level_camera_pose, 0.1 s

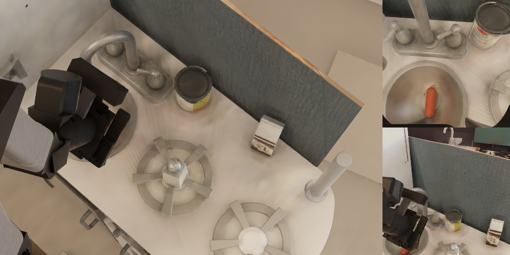R -161 1019 329, 35 80 48, 81 0 -58, 59. Camera 1054, 0 95 32, 100 0 0
R460755332535580548581500442059

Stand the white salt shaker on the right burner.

R471736330526585546586501450056
